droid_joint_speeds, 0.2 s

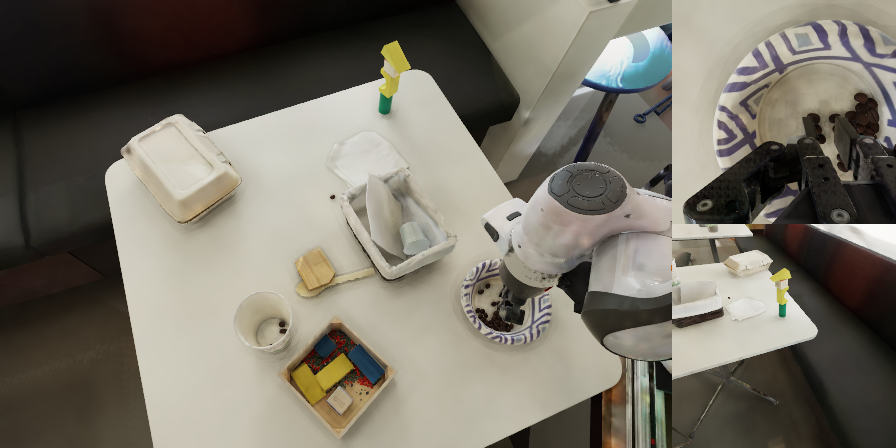R joints -4 2 6 -168 8 164 -5, 306 8 29, -9 3 -100, 2 100 3, 21. Camera 518 292 755, 14 -43 -89, -96 -28 -1

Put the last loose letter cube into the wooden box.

[-0.04, -0.38, -0.04, -0.03, -0.06, -0.37, 0.06, 0.70]
